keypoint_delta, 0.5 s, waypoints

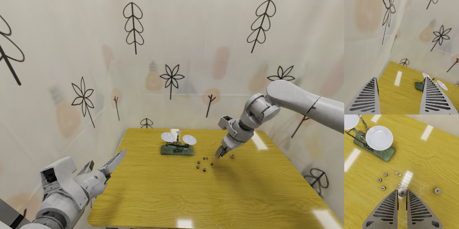R 240 552 480, -17 96 23, 88 5 47, 23. L -233 402 338, 0 34 94, 94 -33 12, 119. Base. Camera 643, 0 54 84, 100 0 0

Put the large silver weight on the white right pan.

R425472584481491505470497499 L500500500496501499504498500 B500500500
